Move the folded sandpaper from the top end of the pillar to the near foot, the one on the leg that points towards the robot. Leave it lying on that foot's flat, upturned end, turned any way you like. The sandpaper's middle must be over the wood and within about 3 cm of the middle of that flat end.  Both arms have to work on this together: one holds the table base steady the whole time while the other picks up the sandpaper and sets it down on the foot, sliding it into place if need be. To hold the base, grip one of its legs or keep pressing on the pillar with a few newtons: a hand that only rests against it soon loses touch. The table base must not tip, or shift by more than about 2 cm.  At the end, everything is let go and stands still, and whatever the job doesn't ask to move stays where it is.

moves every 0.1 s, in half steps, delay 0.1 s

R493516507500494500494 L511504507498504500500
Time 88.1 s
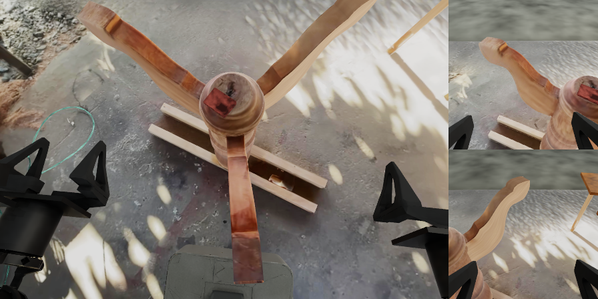C577 R563582260511533594599498489089e541574102 L439581272508534594600499491090e431574112

R485534513498486500494 L532504515496508500500
R474564524498472500481 L549512530490514503500
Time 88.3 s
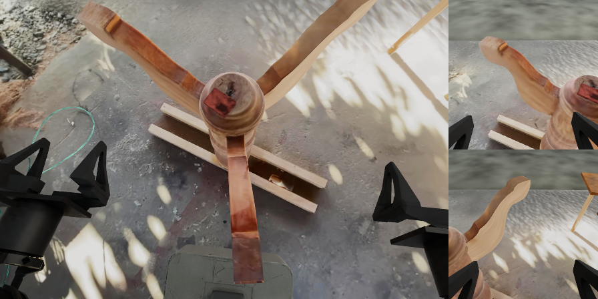C577 R562584261509533594600498491085e542574103 L439582272509535593600500491090e431574113

R467580533498464500485 L570510544488518505500
R461600540498458500474 L579512555488522505500
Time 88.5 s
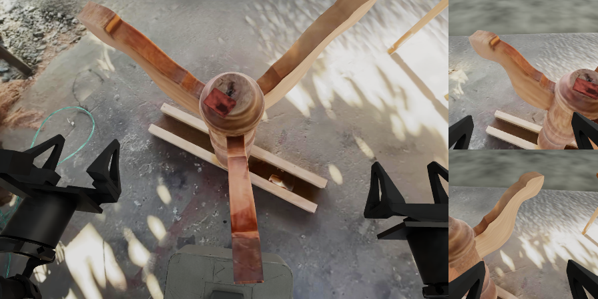C577 R559590264498533594600499502071e547574104 L444584274512540591599500487090e430575117

R458606544498456500481 L582514561486524505500
R456610548498454498472 L582520561485524507500
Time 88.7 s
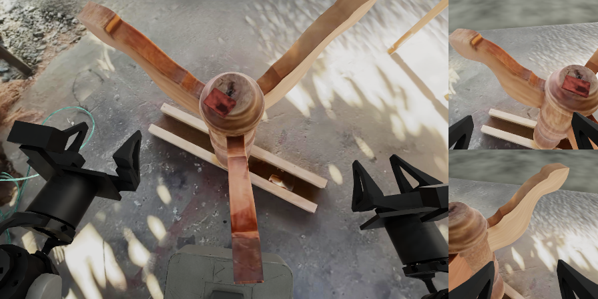C577 R554601267484533593598499518052e555575109 L452587279518545588598501479090e429578125

R459606552498454498482 L582518561487522507500
R457600554500454498473 L582520559486522505500
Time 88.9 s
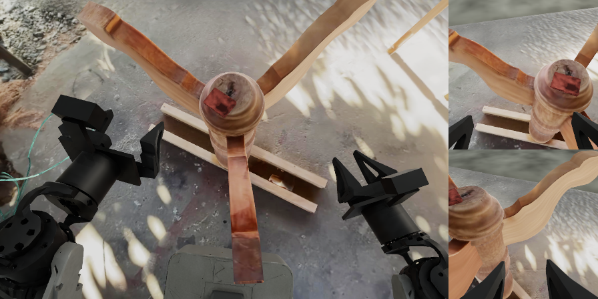C577 R548612272468534588594500534032e561577116 L460590285523551583596502472090e428580134

R461588554500458498482 L584524559484524505500e486510608
R480556540500474500492 L548510538492516505500e484504570
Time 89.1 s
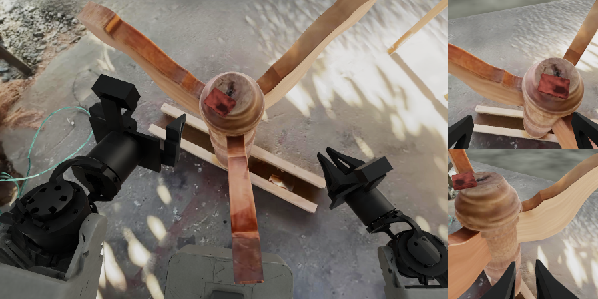C577 R543620275457534584589500546018e566578123 L467593289527555579594502466090e428582141

R479548538500476500493 L544512538492514505500
R478538526500480500492 L528512522494510503500
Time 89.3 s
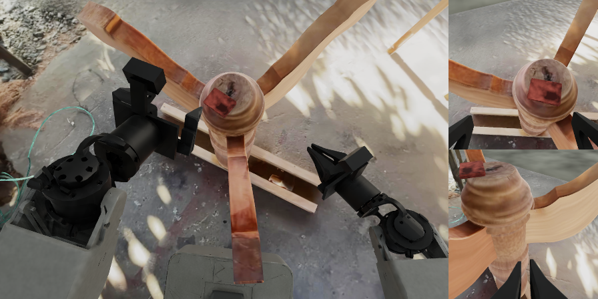C577 R539628280446533577582500558004e569579133 L474595294531559575591503460090e427582151

R471554531496476498500 L551526529488516503500
R477538530500480500500 L536508523494512503500
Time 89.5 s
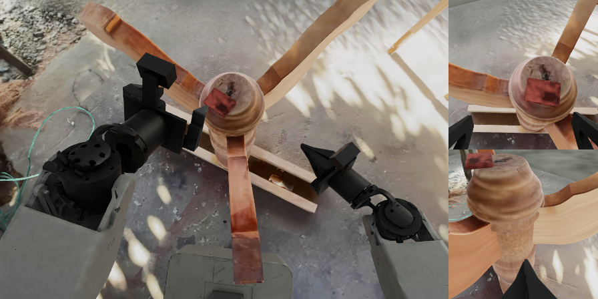C577 R536633282440534572577500564000e569579140 L477599296533562571590502456090e427582155

R469548537498476500500 L543528530490514505500
R471534535500478500500 L530516519494510503500
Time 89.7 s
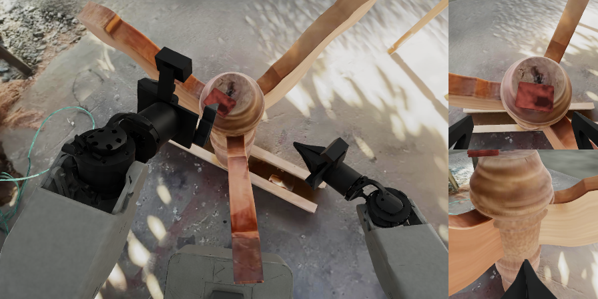C577 R533638284434534567571500570000e570579147 L481601299535564568588502452090e427582160

R467542539500476500500 L539538527490514505500
R463530536502478502500 L532518519494512503500
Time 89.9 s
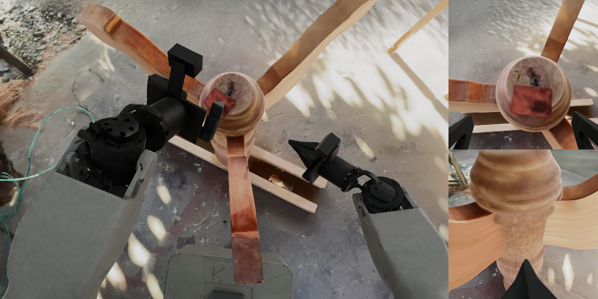C577 R530642287429535561566500576000e569579154 L484604301537567565586501449090e427582165

R456540542498486500500 L526534518492512503500
R444540551500494500500 L524540518492512503500
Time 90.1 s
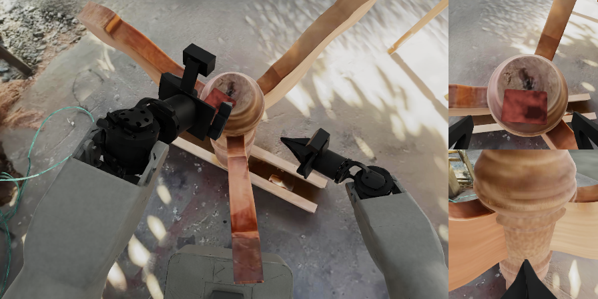C577 R527646291425534556560500580000e567578162 L487607303539569561584501446090e427581169

R444536541 L515552515492508503500
R447520535 L513540509
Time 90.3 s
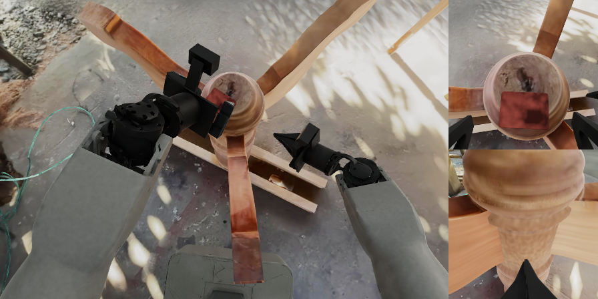C577 R522651295424535555559500581000e563578170 L488613304539572558583500444090e426581172

R468508523 L511516505
R483508512 L510510501
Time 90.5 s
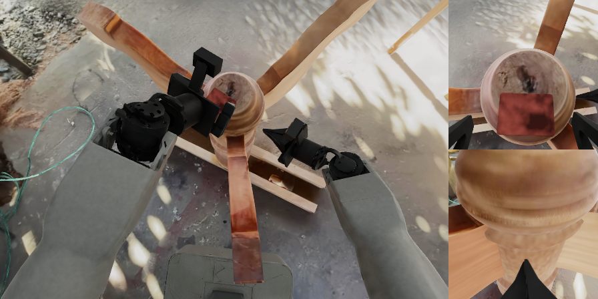C577 R516652298423534555558500581000e559577174 L489616306539572557582500443090e426581173

R496504504 L510502499
R502504500 L510498499
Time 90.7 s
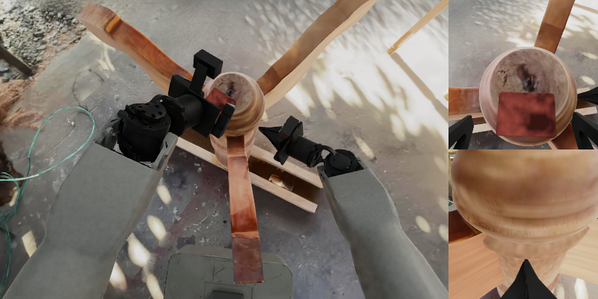C577 R515653299423534555558500581000e558577176 L489618306539572557582500443090e427581173

L510496499
L510496497
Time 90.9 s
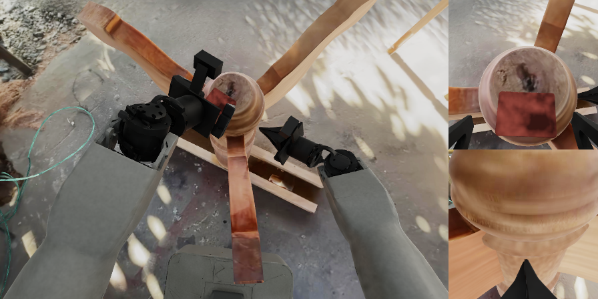C577 R515653299423534555558500581000e558577176 L489618305539572557582500443090e427581173

L510494497
L510494499
L508496499
L504498500
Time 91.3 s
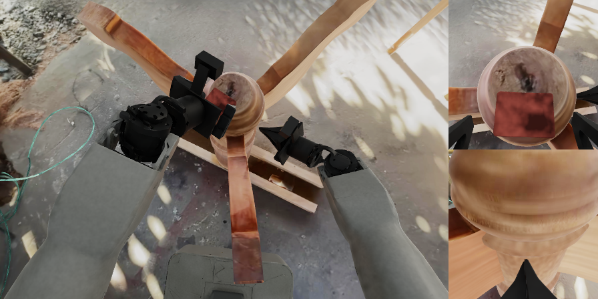C577 R515653299423534555558500581000e558577176 L489618305540572557582500443090e427581173

hold
hold
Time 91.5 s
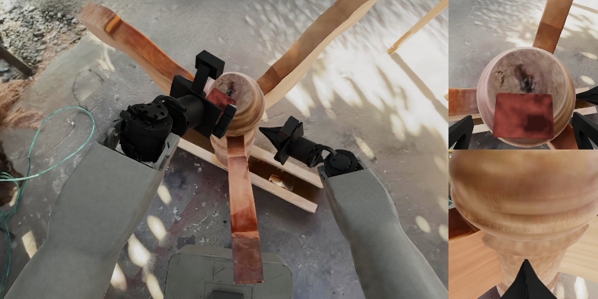C577 R515653299423534555558500581000e558577176 L489618305540572557582500443090e427581174

R496502502
R492504505
R494504505
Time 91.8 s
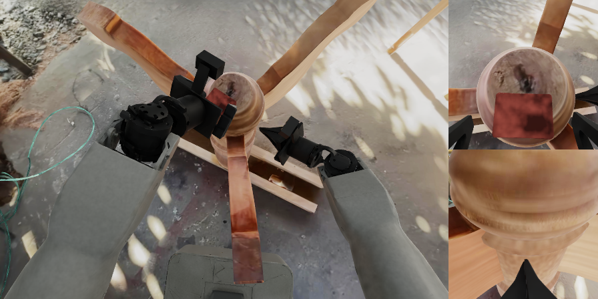C577 R515654299424534555558500581000e558577176 L489618305540572557582500442090e427581174

R493500507
R491498507
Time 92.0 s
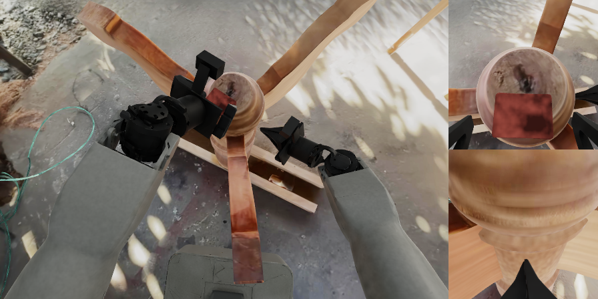C577 R516654299424535555558501581000e558577177 L490618305540572557582500442090e427581174

R488500505
R490502505
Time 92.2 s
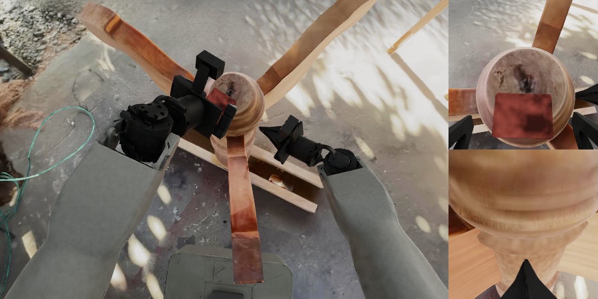C577 R515654299424535555558501581000e557577178 L490618305540572557582500442090e427581174

R490502505
R490502505e505502493
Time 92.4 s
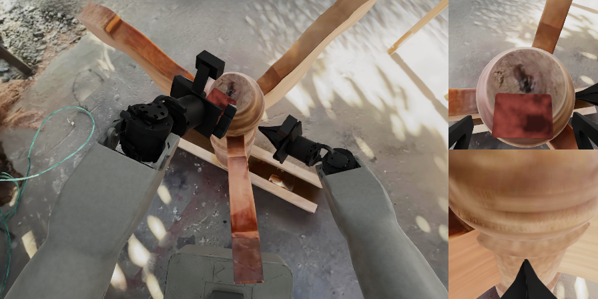C577 R514655300424535555558501581000e557577178 L490618305540572557582500442090e427581174

R490500505e507502491
R500500500
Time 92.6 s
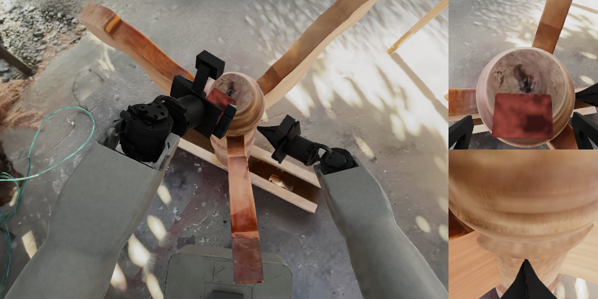C577 R514655300424535554558500581000e557576179 L490618305540572557582500442090e427581174

R500500500
hold
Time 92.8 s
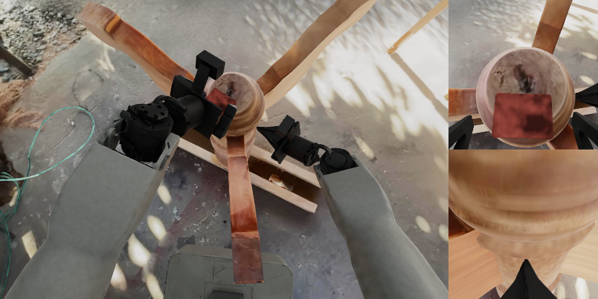C577 R513655300424535554558500581000e557576179 L490618305540572557582500442090e427581174

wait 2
R496498504
R498500504
R496500504
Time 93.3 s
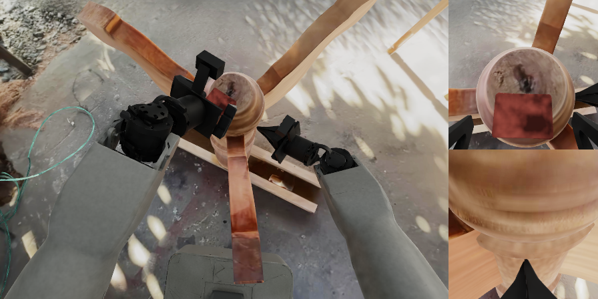C577 R514655300424535554558500581000e557576179 L490618305540572557582500442090e427581174

R494502505
R490502505
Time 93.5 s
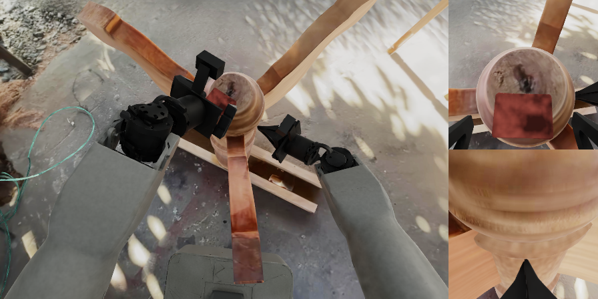C577 R514655300424535554558500581000e557576180 L490618305540572557582500442090e427581174

R488502505e501502494
R490498503e501502492
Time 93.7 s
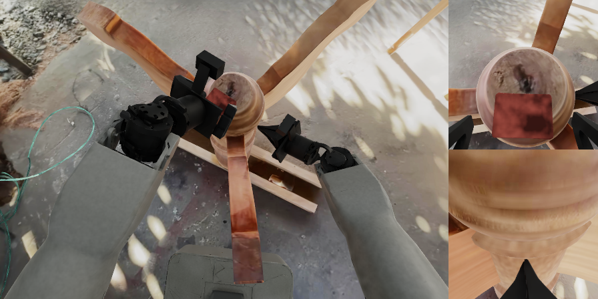C577 R514656301424535555558500581000e557576180 L490618305540572557582500442090e427581174

R488498503e501504488
R486496503e499504488
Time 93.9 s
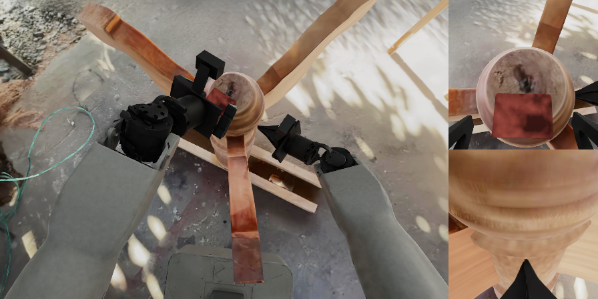C577 R514656301424535555558500581000e557576181 L490618305540572557582500442090e427581174

R484498503e499504488
R486498503e499504486
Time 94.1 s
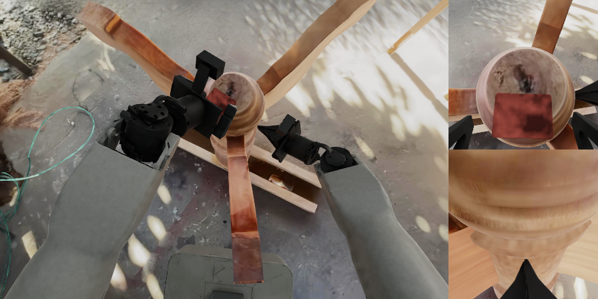C577 R514656301424535555558500581000e557576181 L490618305540572557582500442090e427581174

R486496501e499506486
R486496501e499506484
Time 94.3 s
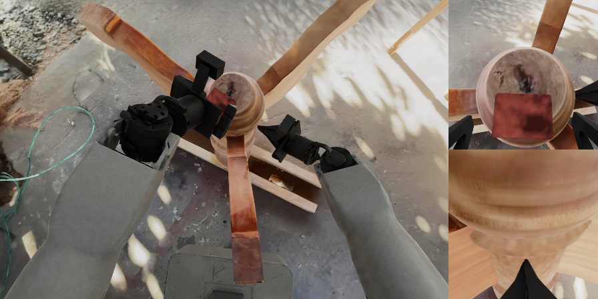C577 R514656301424535555558500581000e557575181 L490618305540572557582500442090e427581174

R486496503e497506484
R486496503 L502502504
R486494503 L505506508500502502500
R486494503 L507508511
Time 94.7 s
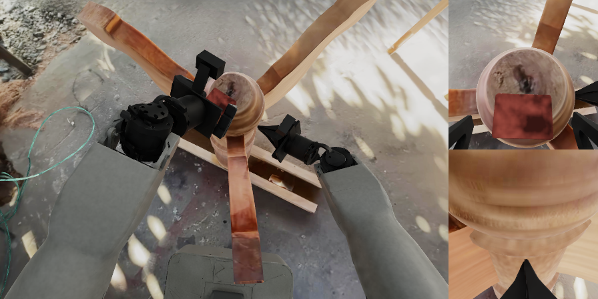C577 R514656301424535555558500581000e557575181 L490618306540572557582500442090e427581174

R486494503 L507508511
R486494503 L505508512502502500500
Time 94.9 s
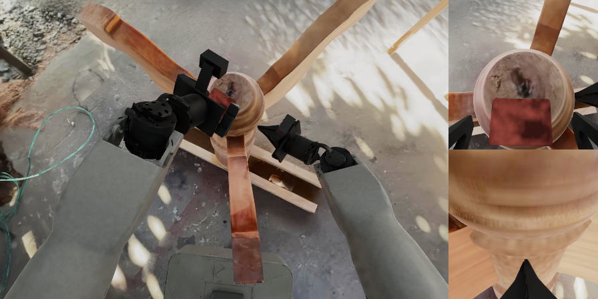C577 R514656301424535555558500581000e557575181 L491619307540572556581500441090e427581175

R486494503 L507508511
R486496503 L507510511
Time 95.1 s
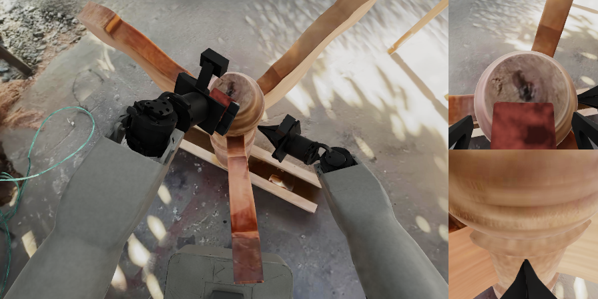C577 R514656301424535555558500581000e557575181 L491619308541572557581501441090e427580176

R486494503 L505508512
R486494503 L507510507
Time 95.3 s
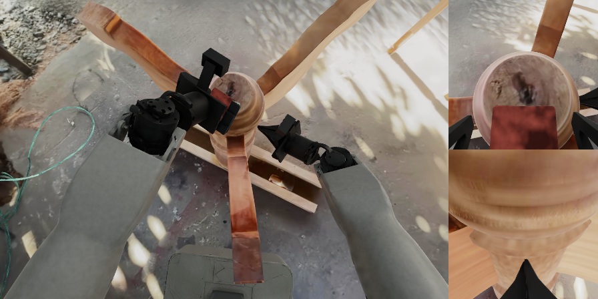C577 R514656301424535555558500581000e557575181 L492620309541572556581501441090e428580177

R486494503 L507512505
R486494503 L504512502
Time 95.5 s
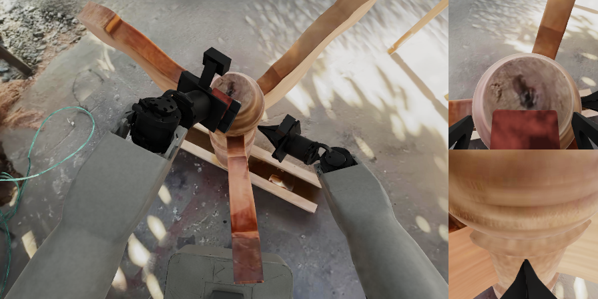C577 R514656301424535555558500581000e557575181 L492621309541571557581501441090e428580178

R486494503 L502512502
R486494503 L502512502
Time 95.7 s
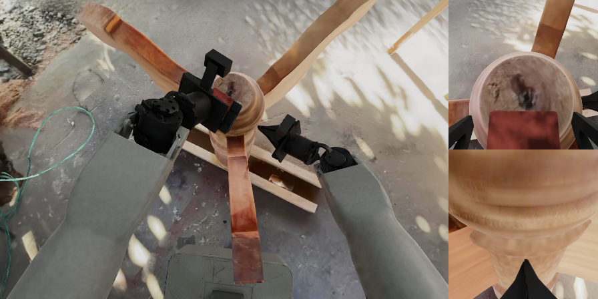C577 R514656301424535555558500581000e557575181 L492623309541572556580500441090e429580178

R486494503 L502510500
R486496503 L502504500
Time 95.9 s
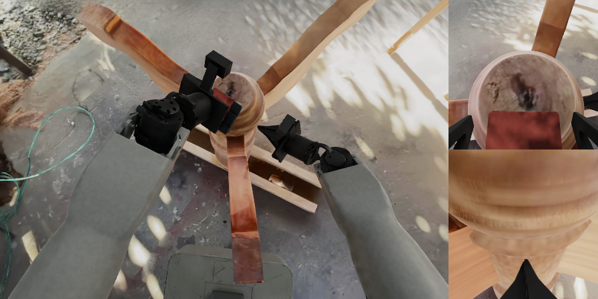C577 R514656301424535555558500581000e557575181 L493624309541572556580500441090e429580178

R486494503
R486494503
